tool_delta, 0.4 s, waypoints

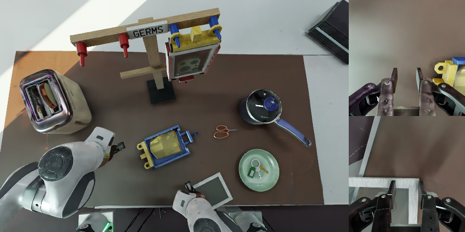R 100 747 -255, 3 100 -6, -42 6 90, 36. L -247 670 -53, 0 100 0, 92 0 39, 36. Camera 763, 2 99 15, 100 -2 0

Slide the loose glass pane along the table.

R506472503501499487499 L500500500500500500499
